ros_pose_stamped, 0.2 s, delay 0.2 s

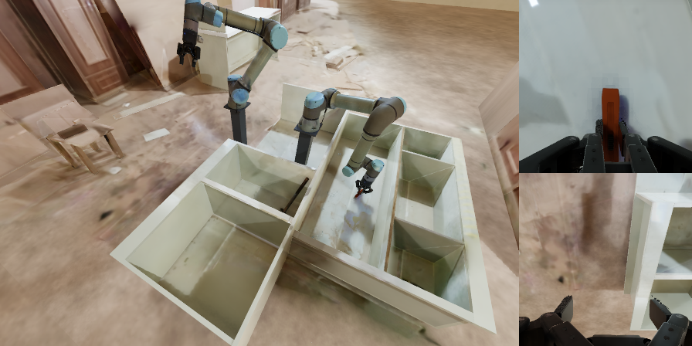R 371 -363 881, 48 1 -87, 1 100 2, 87. L 62 814 78, 0 0 -100, 37 93 0, 20. Camera 1253 590 1354, -58 -32 -75, -48 88 0
right_pose: {position: {x: 0.3709, y: -0.3633, z: 0.8806}, orientation: {x: 0.007, y: 0.968, z: 0.008, w: 0.250}}
right_gripper: {position: 0.0869}
left_pose: {position: {x: 0.0622, y: 0.8145, z: 0.0778}, orientation: {x: 0.190, y: 0.982, z: 0.002, w: 0.001}}
left_gripper: {position: 0.0195}

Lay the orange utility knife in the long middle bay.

right_gripper: {position: 0.0876}
left_pose: {position: {x: 0.0623, y: 0.8145, z: 0.0714}, orientation: {x: 0.190, y: 0.982, z: 0.002, w: 0.001}}
left_gripper: {position: 0.0503}
